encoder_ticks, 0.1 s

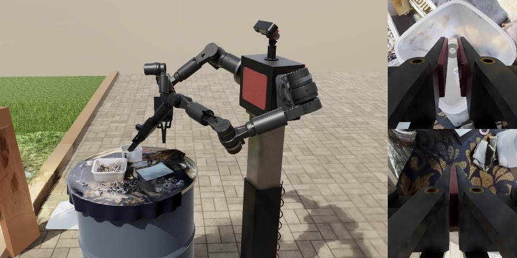R joints -50 65 83 -109 60 109 -11, 441 -120 100, 11 33 -94, 95 -33 0, 0. L joints 16 96 -39 -58 -35 62 -36, 606 -118 80, 46 -44 -77, -68 -73 1, 9. Camera 937 1676 838, -32 -88 -34, -94 34 0
1474,2786,2991,810,2736,3290,1920,0,2235,3138,1606,1392,1653,2757,1635,9

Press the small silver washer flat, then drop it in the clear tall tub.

1475,2785,2991,810,2736,3289,1920,0,2237,3138,1609,1395,1656,2750,1636,6
